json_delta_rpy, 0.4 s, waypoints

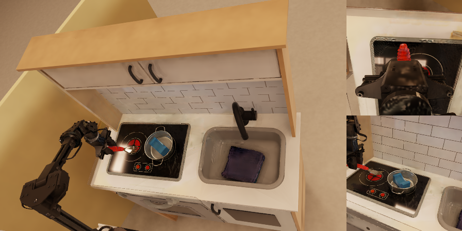R 284 129 124, -2 -1 -100, 100 5 -2, 20. Camera 6 -499 914, 41 43 -80, 21 -90 -38

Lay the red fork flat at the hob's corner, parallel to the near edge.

{"arm": {"position": {"x": -34.4, "y": 10.7, "z": -13.3}, "rotation": {"roll": 0.2, "pitch": -0.5, "yaw": -2.4}, "grip": 0.00}}
